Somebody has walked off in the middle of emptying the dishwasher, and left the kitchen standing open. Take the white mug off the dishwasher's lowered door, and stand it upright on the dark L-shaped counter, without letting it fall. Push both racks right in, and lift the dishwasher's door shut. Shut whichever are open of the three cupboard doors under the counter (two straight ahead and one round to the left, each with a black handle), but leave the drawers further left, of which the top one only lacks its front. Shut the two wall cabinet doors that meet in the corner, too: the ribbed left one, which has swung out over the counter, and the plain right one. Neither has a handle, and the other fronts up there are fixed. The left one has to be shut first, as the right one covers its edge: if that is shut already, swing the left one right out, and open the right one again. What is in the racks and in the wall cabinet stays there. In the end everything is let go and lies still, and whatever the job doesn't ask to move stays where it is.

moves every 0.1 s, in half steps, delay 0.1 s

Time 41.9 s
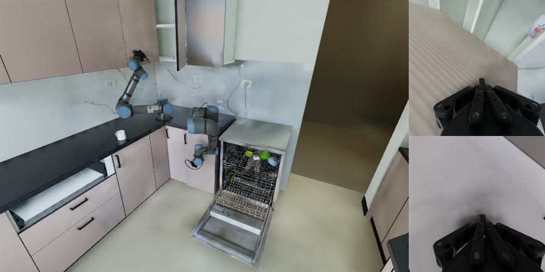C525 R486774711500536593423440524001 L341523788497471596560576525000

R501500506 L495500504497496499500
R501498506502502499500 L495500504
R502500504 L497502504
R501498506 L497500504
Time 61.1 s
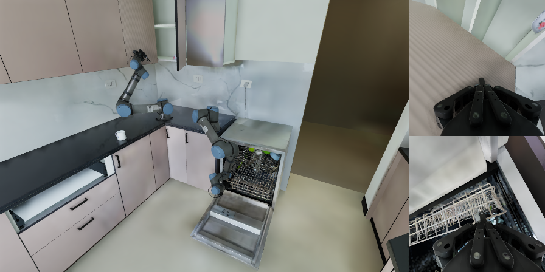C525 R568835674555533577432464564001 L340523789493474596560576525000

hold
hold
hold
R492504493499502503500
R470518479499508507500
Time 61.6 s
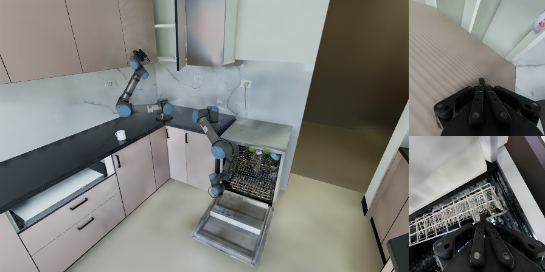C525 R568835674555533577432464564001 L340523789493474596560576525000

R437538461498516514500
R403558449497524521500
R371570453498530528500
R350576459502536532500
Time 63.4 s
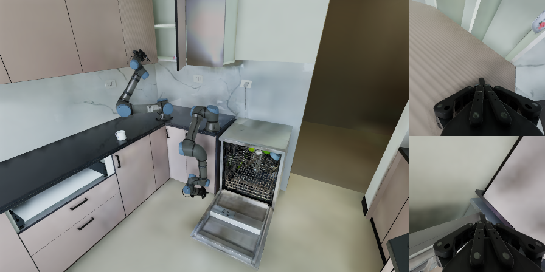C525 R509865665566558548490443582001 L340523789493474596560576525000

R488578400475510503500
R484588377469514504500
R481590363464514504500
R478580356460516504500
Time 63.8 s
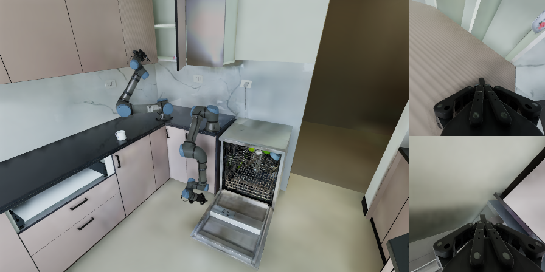C525 R507877648567566535496457590001 L340523789493474596560576525000

R478564356460514504500
R478546366461514501500
R480530379463512502500
R481516400467510500500
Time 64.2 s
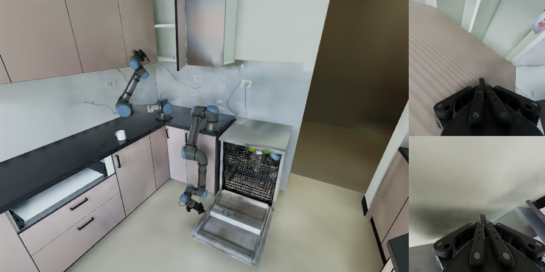C525 R502889619568573508506483598001 L340523789493474596560576525000

R487506426476508500500
R492500455487504500500
R498498481494502501500
hold
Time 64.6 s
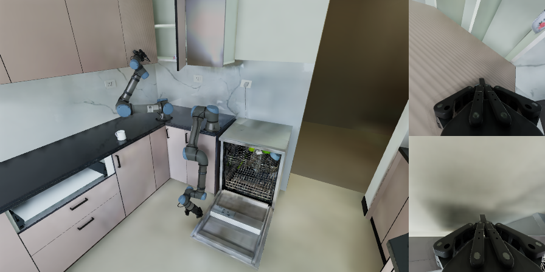C525 R500890610568574498509494599001 L340523789493474596560576525000

hold
R500498496
R500498496
R500498496
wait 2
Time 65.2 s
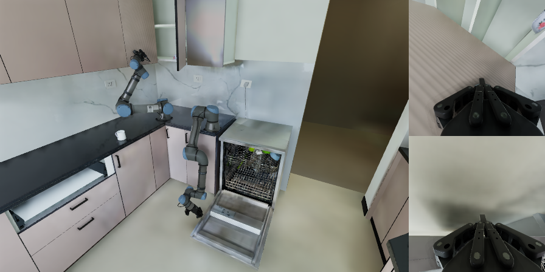C525 R500890610567574498509495599001 L340523789493474596560576525000

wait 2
L500494496501500502500
L499476479505500502500
L497448453508498503500
L500420425513494505500
L506398397516492506500
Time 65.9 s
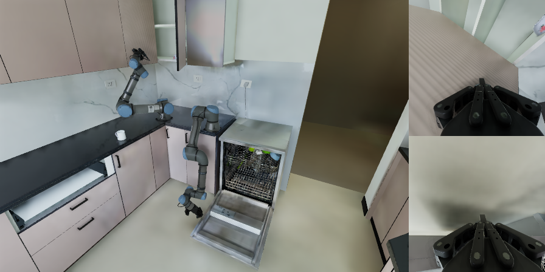C525 R500890610567574498509495599001 L339515782492470595558576529000

L519382372520490510500
L533372347523490511500
L556370329523488516500
L583372312524488517500
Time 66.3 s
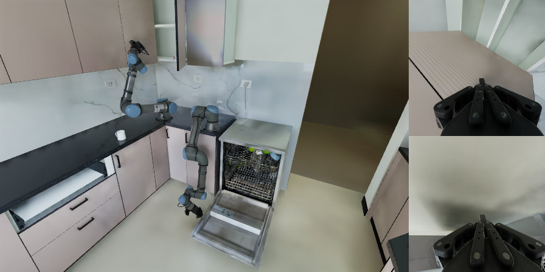C525 R500890610567574498509495599001 L345493756489456589550575543000

L615378304522486523500
L648388303523486525500
L681404312519486526500
L709422329516486528500
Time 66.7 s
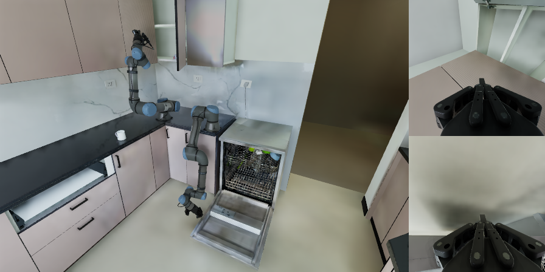C525 R500890610567574498509495599001 L365475725489444582537574556000

L733440351512486530500
L745458381510486531500
L746474412507488530500
L735486441504488527500
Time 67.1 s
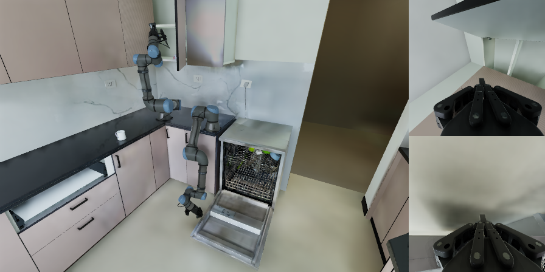C525 R500890610567574498509495599001 L407464698493436576518575564000

L714496465502490523500
L680502483500490518500
L635506495500494513500
L585504502500496509500
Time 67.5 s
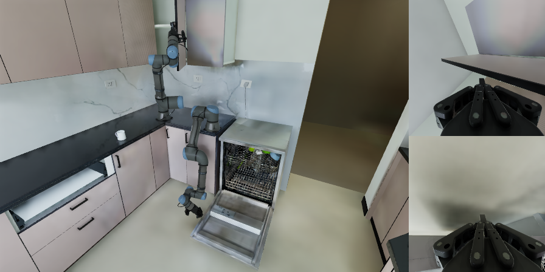C525 R500890610567574498509495599001 L444464692497434575503575566000

L537502502
L509500500
hold
hold
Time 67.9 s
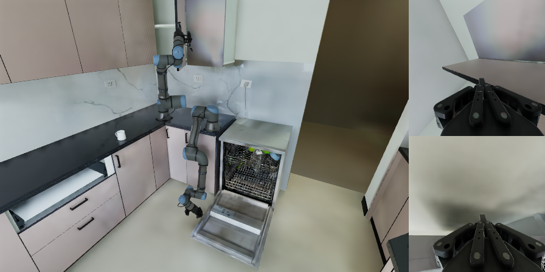C525 R500890610567574498509495599001 L451464692498434575500575566000

hold
L502502510497496499500
L513508540488490499500
L524518582477478498500
L532532622467468496500
L531546649459458493500
L527560664452454492500
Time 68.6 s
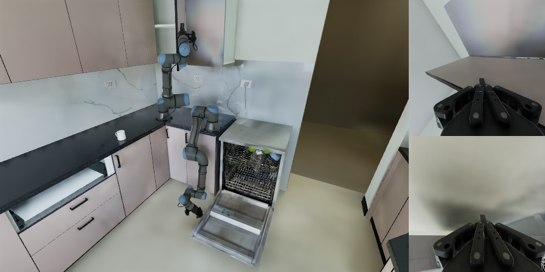C525 R500890610567574498509495599001 L456468708486446583493584553000

L518572669448452489500
L509582662447452487500
L502588648450454484500
L496586626453458485500
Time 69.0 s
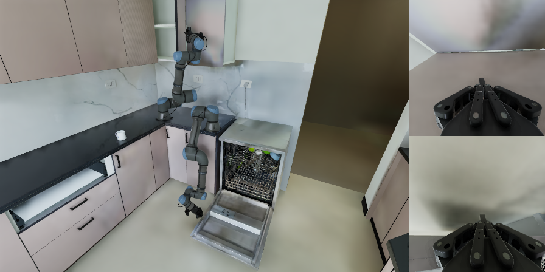C525 R500890610567574498509495599001 L459482737457476587488597521000

L495578600460466486500
L493562574468474489500
L496540544480484492500
L498516519491492495500
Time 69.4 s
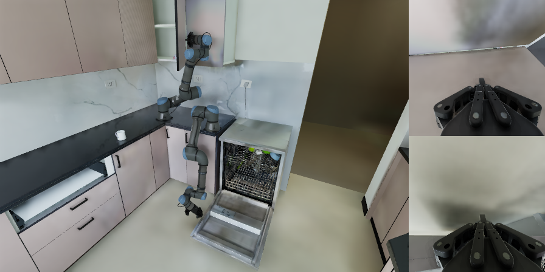C525 R500890610567574498509495599001 L458496756438503578496600493000

L500504504
hold
hold
hold
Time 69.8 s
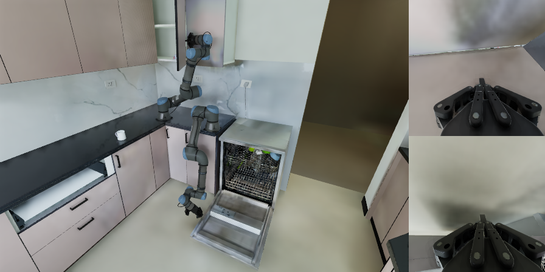C525 R500890610567574498509495599001 L457496756437504578497600492000

hold
R508494494498500496500 L494500501
R517488490495500494500 L486500502
R517480490489498492500 L482502504497500499500
R512478497486496493500 L484502503
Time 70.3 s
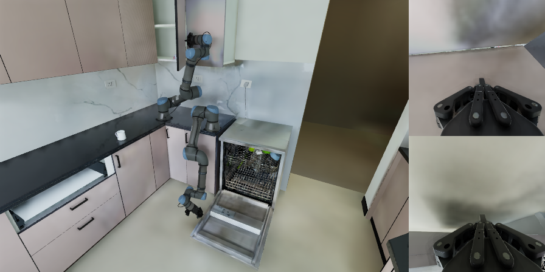C525 R502888608569572496509497600001 L456496757437504578497600492000

R504478498487494495500 L488502503
R501480497491496495500 L487500504
R499484498494496496500 L489500501
R498484501496498495500 L489500501498500501500
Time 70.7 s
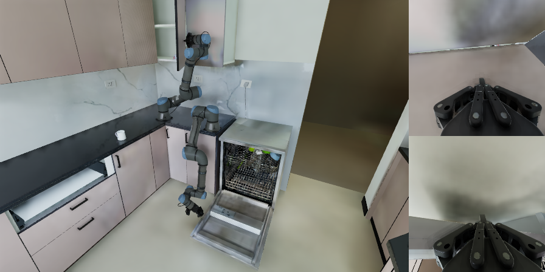C525 R503885607571570493506504600001 L454496758437505578497600491000

R499480498496498495500 L490500502
R501478497496498495500 L490500502497500499500
R501472497495496494500 L483500506
R503468496492496493500 L482500504497502499500
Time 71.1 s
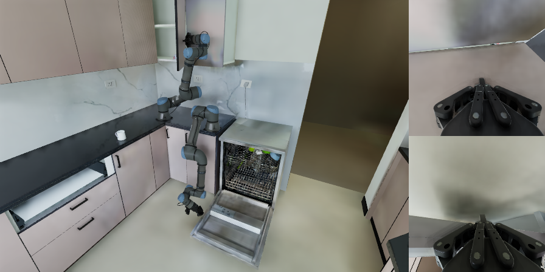C525 R503881608573568493504506600001 L452496758437506578497599490000

R503462496494498492500 L477500507496502500500
R502464495495498494500 L479500503
R502462495494498492500 L478498506
R502464495492496493500 L477498509497500499500
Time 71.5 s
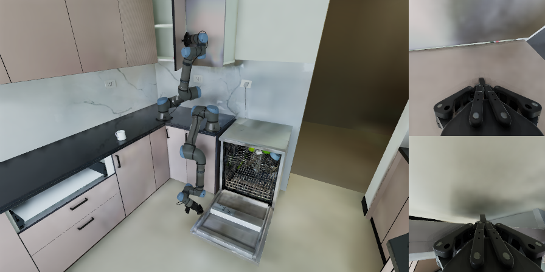C525 R503875607576564492502509600001 L448496759438507578497599488000

R503462496492496493500 L478500506
R503464496492496493500 L480500505496500497500
R504462498494496492500 L477500507
R504462498492496493500 L480500505496500500500
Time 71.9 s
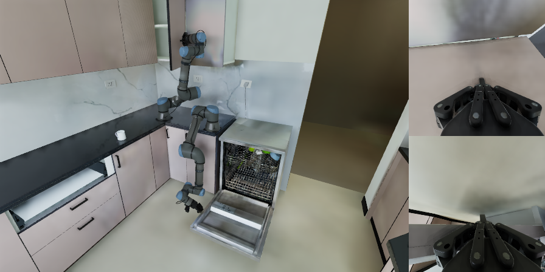C525 R503870607579561491501513599001 L445496760438509578498599487000

R504462498492496493500 L478500506
R503464496492498493500 L480500505496502500500
R504464498494496492500 L479500508
R504462500493496494500 L479500508
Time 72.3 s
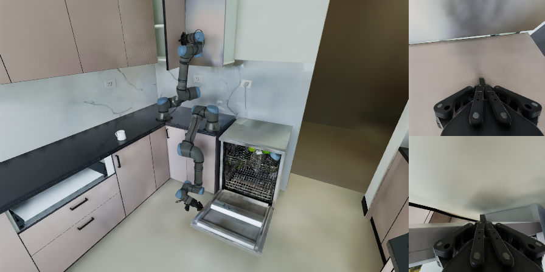C525 R504864608581558491499517598001 L441496761438510578498599485000

R504462500492496493500 L478500510497500499500
R504462500492496493500 L479500508
R504462500492496493500 L481500507497502499500
R504462500493496494500 L477498509
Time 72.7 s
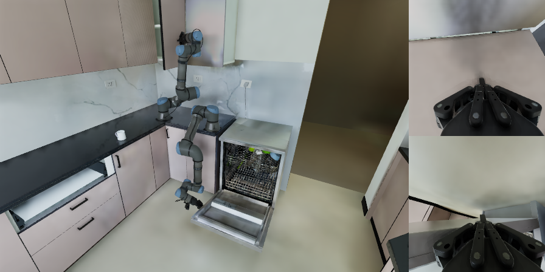C525 R504858608583554491497521598001 L438496762439512578498599484000

R505464502493498494500 L482498509497502499500
R506464504493496494500 L480498509
R506462504490496494500 L479500512495500498500
R507462506490496494500 L479500512
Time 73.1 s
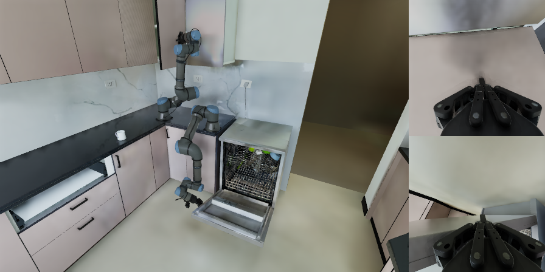C525 R505852609585552491495526596001 L435496764440513579499598483000

R506464504492496493500 L479500512496502500500
R506464504493496494500 L479500512
R507466506493496494500 L481500511497502499500
R508464507493496494500 L483500510
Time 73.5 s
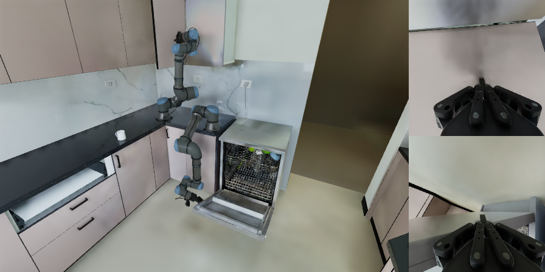C525 R506845611587548491492531595001 L431496766440515579499598481000

R506466508493496494500 L483500510497502499500
R507464510493496494500 L480500514
R507466510493496494500 L482500513496502500500
R509466509493496494500 L483498515
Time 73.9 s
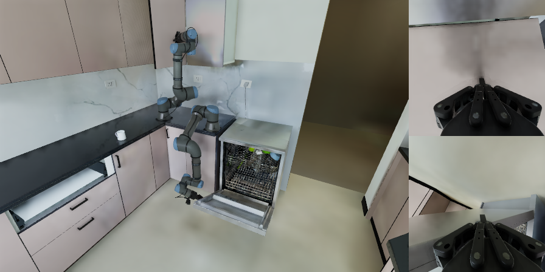C525 R507841612588546492491535593001 L428496767441516579499598480000

R510468511493496494500 L485498514497502499500
R510466511493498494500 L484500517497502499500
R509466514495496494500 L484500517
R509466514496496495500 L482500518497502499500
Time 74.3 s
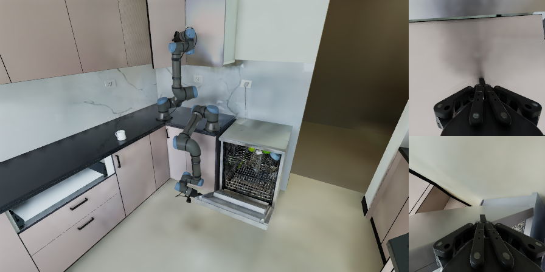C525 R508835614590543492489539591001 L426496770442517579499598478000

R509468514496496495500 L484500517497502499500
R509470514494498496500 L484500517
R510470515493496494500 L484500517497502499500
R510468517494496496500 L484500518497502499500
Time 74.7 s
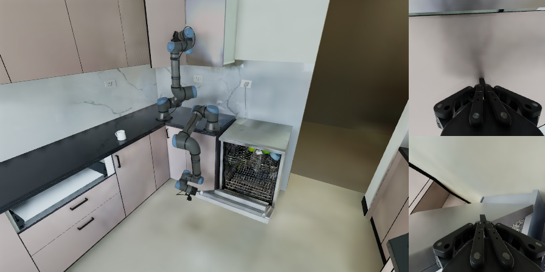C525 R510830616591541493488543590001 L423496772443519580500597477000

R510468517496496495500 L484500518497504499500
R511470519496496495500 L487500519497502499500
R510470517496496495500 L484500518497502499500
R511470519496496495500 L486500518496502500500
